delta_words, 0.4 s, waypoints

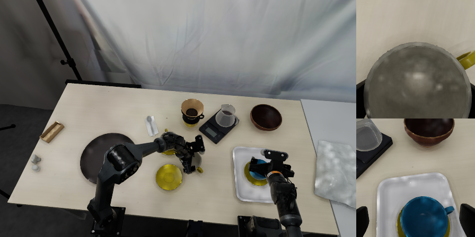R 374 832 346, 14 68 72, 98 0 -19, 99. L 79 977 410, 40 91 5, 15 -1 -99, 92. Camera 1023, 1 83 56, 100 -2 0

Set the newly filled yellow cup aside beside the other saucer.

R open 1 L left 1 away 1 tipaway 1 tipright 1 open 8
